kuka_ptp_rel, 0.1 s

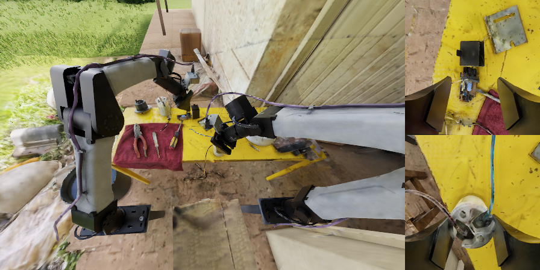R joints 36 92 51 -20 -19 -27, 255 -77 58, 18 54 -82, 93 -37 -3, 57. L joints -18 134 119 -50 36 49, 479 70 102, 14 -67 -73, -97 -24 4, 67. Camera 18 24 515, 54 -5 -84, -5 -100 2

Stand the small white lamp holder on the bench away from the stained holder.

R: PTP_REL {A1 -0.11, A2 0.01, A3 -0.10, A4 0.07, A5 -0.20, A6 -0.02}
R: GRIP(14.8)
L: PTP_REL {A1 0.06, A2 0.12, A3 0.26, A4 -0.28, A5 0.00, A6 -0.12}
L: GRIP(67.6)
